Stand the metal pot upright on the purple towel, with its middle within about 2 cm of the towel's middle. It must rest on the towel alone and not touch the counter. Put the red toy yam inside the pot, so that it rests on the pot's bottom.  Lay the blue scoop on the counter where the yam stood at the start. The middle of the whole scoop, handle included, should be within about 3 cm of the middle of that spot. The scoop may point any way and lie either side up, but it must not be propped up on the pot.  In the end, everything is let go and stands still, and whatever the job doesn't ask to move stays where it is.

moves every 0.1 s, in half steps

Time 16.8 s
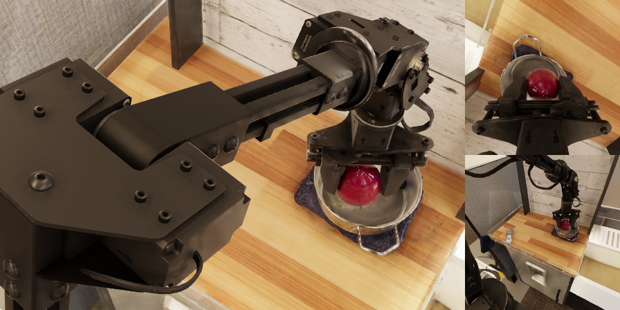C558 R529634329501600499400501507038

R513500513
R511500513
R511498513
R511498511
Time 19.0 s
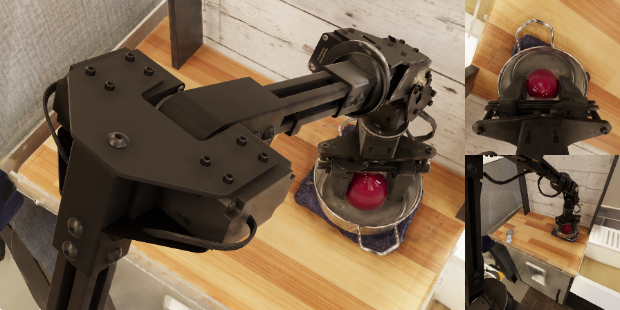C558 R532643333501600499400501507038

hold
hold
hold
R498502502502498498514
R498502500500498500509
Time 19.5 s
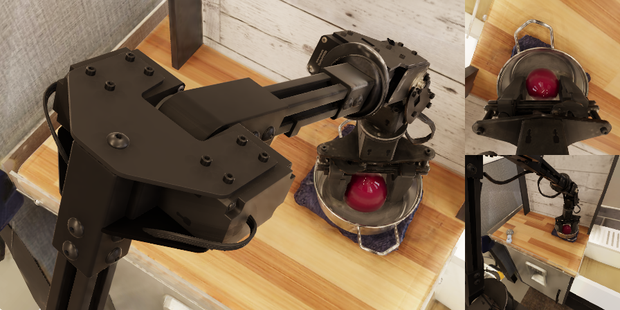C558 R531644333501600500400501507044

R500500500500500500506
hold
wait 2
R502454500
R506410501
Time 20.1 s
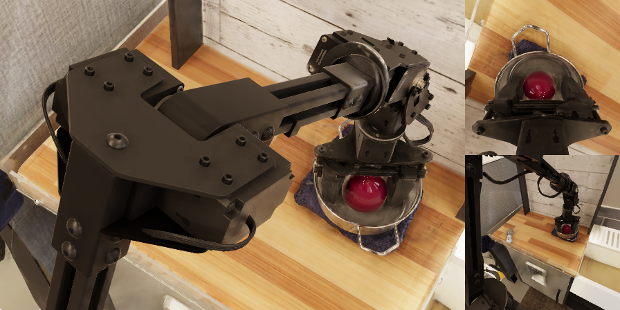C558 R530642332498600497400499507047

R480414504
R455434508507498493500
R454464504
R442490501500494500500
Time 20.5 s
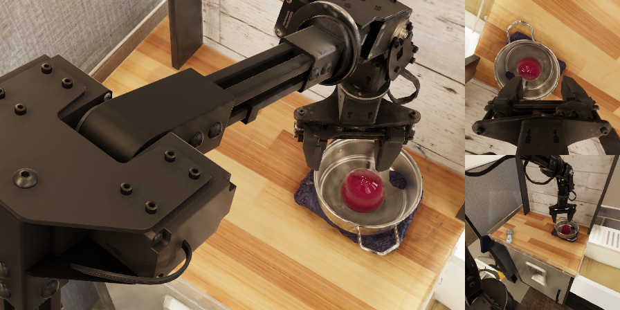C558 R524631333501600500400501505047

R434504498
R424508499500494500500
R424506503502492498500
R426508503502492498500
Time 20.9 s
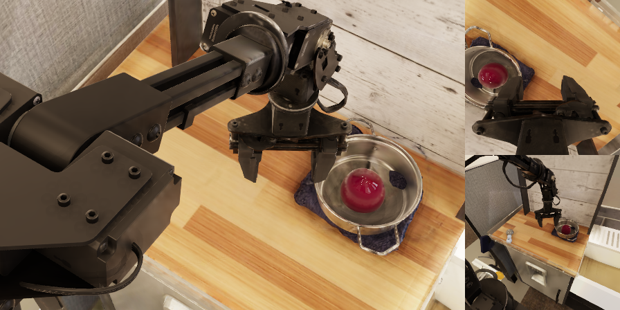C558 R512634332499600498400500503047

R424508503504492500500
R424508501502494500500
R424508501502494498500
R424508503504492498500
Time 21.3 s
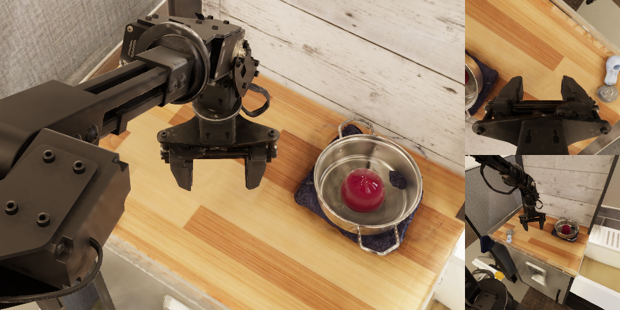C558 R496637332500600498400500499047

R452502502504494500500
R454502500502494500500
R440506501
R430508502502494500500
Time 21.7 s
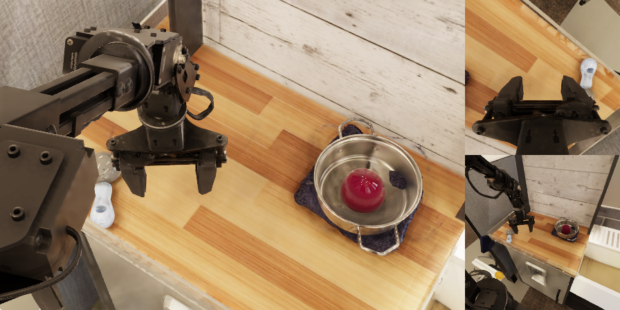C558 R487639332500600498400500497047

R450504502504494500500
R462502501504496500500
R464500501
R462502503502496500500
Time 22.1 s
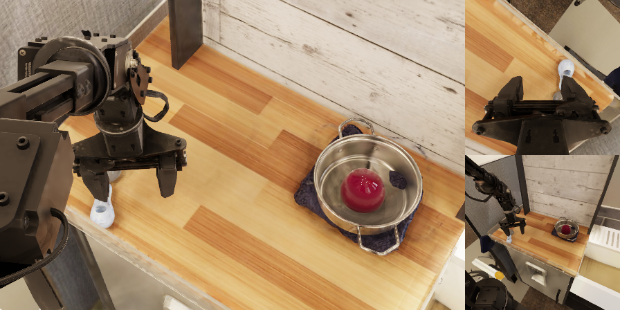C558 R478641332500600498400500494047

R468500503
R476500502
R480500500502498500500
R482500502
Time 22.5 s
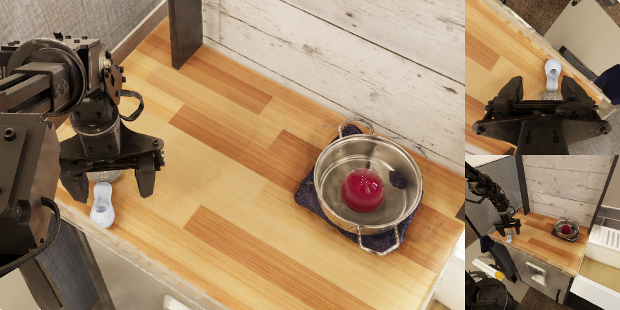C558 R473641332501600498400500492047

R484500501
R484502501
R484500501502498502500
R488500501
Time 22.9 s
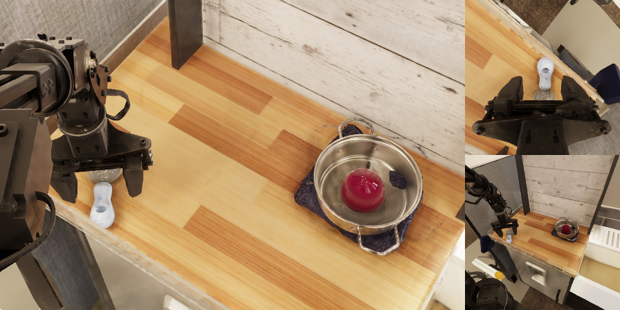C558 R471641332501600499400501491047

R494500501
R496498500
R496498502
R496498500
R496498500
hold
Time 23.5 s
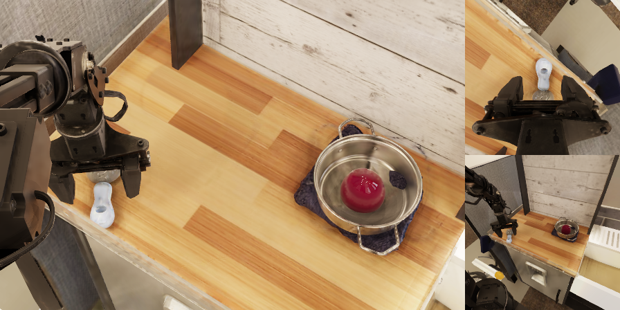C558 R470641332500600499400500491047

hold
hold
R501508512500500500481
R502514520500500500481
R501512516500500500489
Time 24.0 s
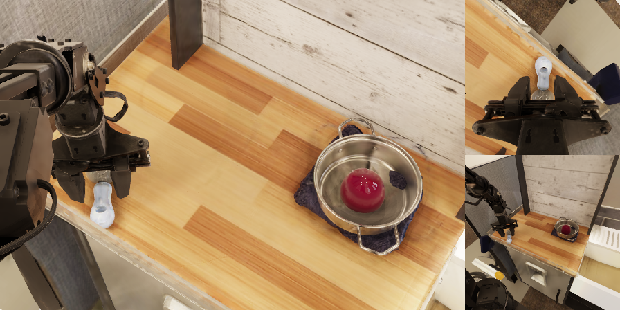C558 R470643333500600499400500491029

R501516508
R502516504
R502518498
R502518496
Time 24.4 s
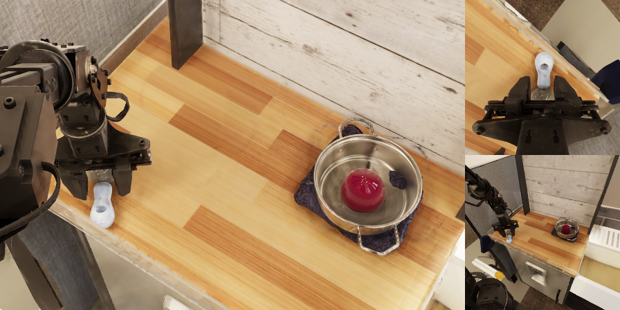C558 R470645334500600501400500491028

R502518498
R501520494
R501518494
R502510496
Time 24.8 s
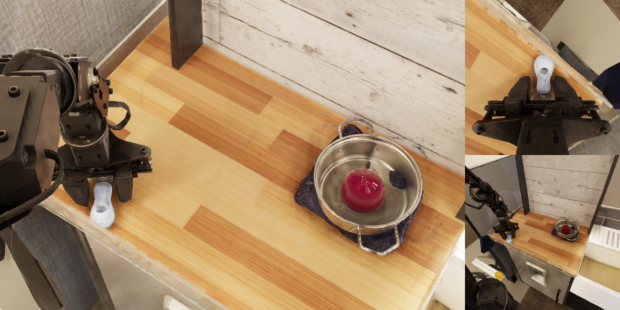C558 R470647334500600501400500491028

R502506498
R502504498
R502504498
R502504498
R502504498
hold
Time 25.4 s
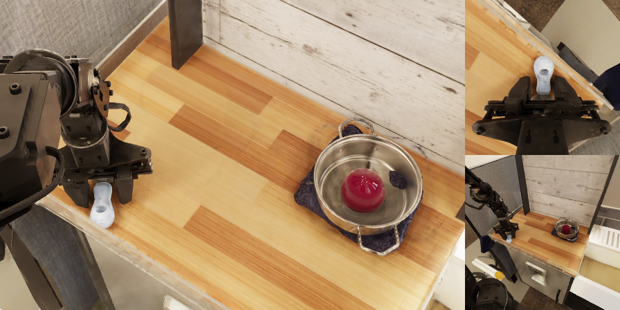C558 R470648334500600501400500491028

hold
hold
hold
R500500500500500500479
R500500500500500500479
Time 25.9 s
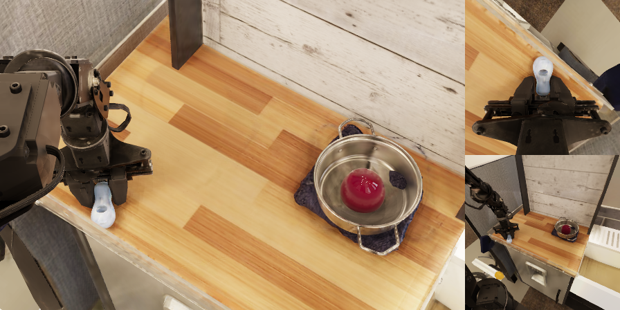C558 R470648334500600500400500491017

R500500500500500500490
R500500500500500500492
R500500500500500500492
R500500500500500500492
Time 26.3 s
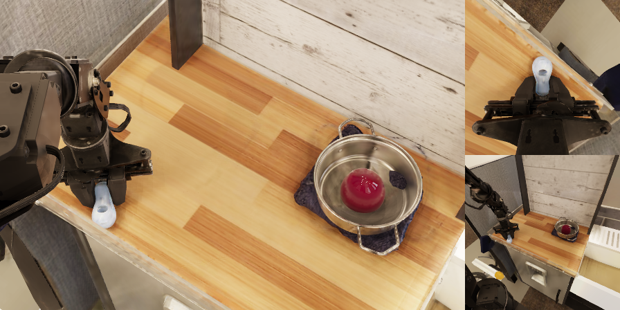C558 R470648334500600500400500491016

R504462504
R507424509502500498490
R505440508
R503470510506498499490
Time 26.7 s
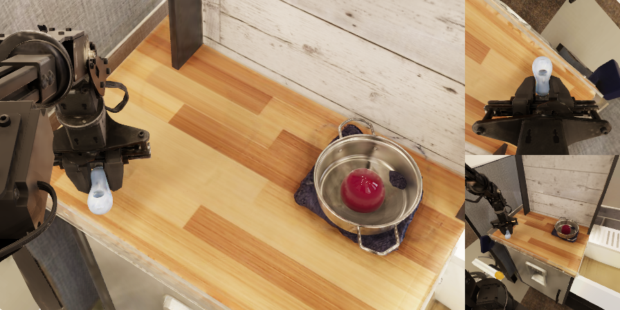C558 R470641334500600499400500492016

R502490504
R502492502
R500492504
R500492504
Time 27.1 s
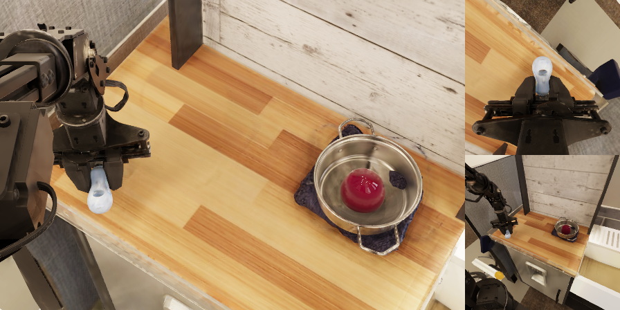C558 R470641334500600499400500492016

R500494502
R502494500
R500496500
hold
